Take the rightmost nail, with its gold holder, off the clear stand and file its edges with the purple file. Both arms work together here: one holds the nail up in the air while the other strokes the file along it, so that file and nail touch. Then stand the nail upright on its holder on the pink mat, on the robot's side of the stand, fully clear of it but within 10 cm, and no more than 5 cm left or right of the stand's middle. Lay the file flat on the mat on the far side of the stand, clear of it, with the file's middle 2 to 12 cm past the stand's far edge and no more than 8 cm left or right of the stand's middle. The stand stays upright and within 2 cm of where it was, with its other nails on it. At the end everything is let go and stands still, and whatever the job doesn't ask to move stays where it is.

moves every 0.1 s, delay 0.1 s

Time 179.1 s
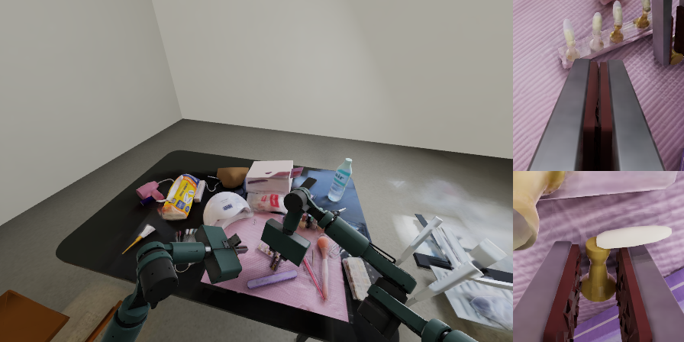C538 R516661316473590465578500438010e580614286 L492637320563567540552502414000e422639243 E500538

R500488499501500500491
R500488498505498500491
R501489497508496499491
R502493495514493498491
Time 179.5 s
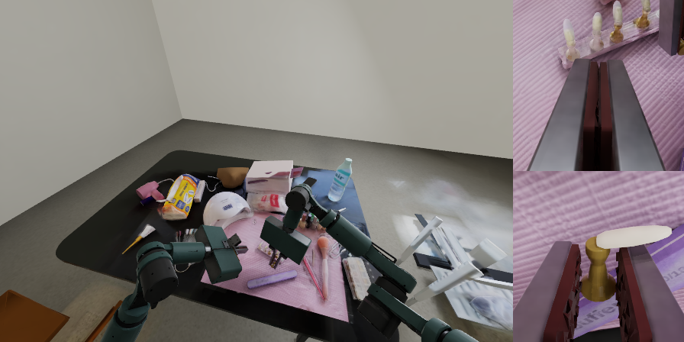C538 R515656316473591470580503440010e580614285 L492637320563567540552502414000e422639243 E500538

R501497493518491498491
R500498492520490498491e505516483
R502500492521490498491e507517482
R501500491521490498491
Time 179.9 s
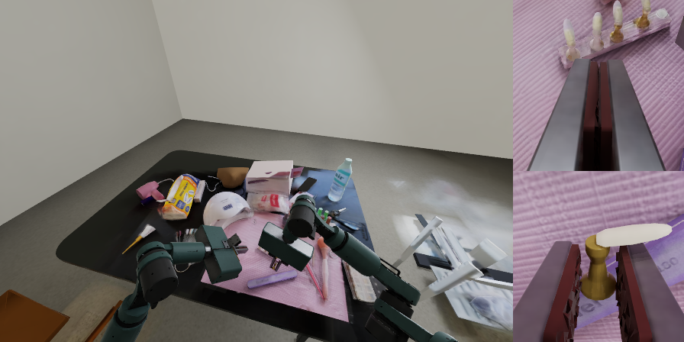C538 R516654313479597493587516454010e583619280 L492637320563567540552502414000e422639243 E500538

R502501492521490497491
R501500491521489498491
R501500491522490498491
R502500492522490497491
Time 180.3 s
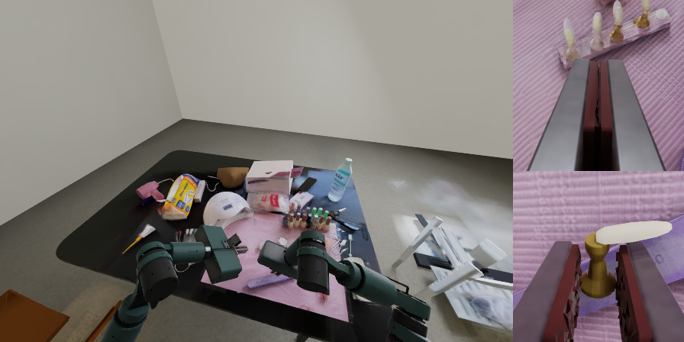C538 R516654310480596522594525475010e589624274 L492637320563567540552502414000e422639243 E500538

R501500492521489497491
R501500492521490498491
R502500492521490498491
R502500491521490497491
